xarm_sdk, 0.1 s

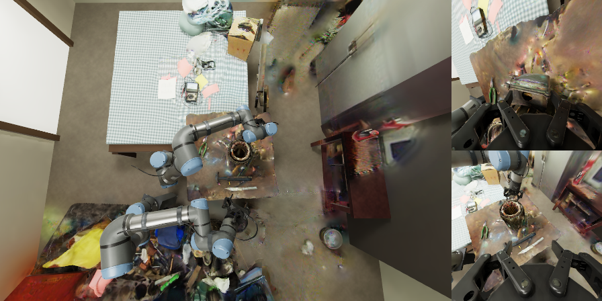R 595 156 423, 9 61 -78, 99 -14 0, 87. L 520 578 161, -37 -4 -93, 92 11 -37, 84. Camera 480 245 1391, -5 14 -99, 94 35 0
right.set_servo_cartesian([595.3, 155.8, 423.5, -180.0, -38.4, 81.7])
right.set_gripper_position(846)
left.set_servo_cartesian([520.3, 578.4, 161.3, -158.2, 0.0, 96.8])
left.set_gripper_position(819)

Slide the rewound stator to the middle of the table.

right.set_servo_cartesian([595.2, 155.8, 423.6, -180.0, -38.5, 81.8])
right.set_gripper_position(850)
left.set_servo_cartesian([513.3, 580.0, 161.4, -157.8, 0.2, 98.0])
left.set_gripper_position(805)
